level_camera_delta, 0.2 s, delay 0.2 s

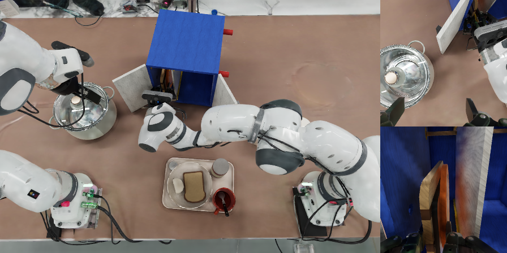R -119 924 550, 14 29 95, 99 0 -14, 27. L -342 665 351, 7 98 16, 91 0 -40, 85. Camera 1036, 0 94 35, 100 0 0

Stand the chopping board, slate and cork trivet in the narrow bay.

R501504493499500500511 L500500500500500500500
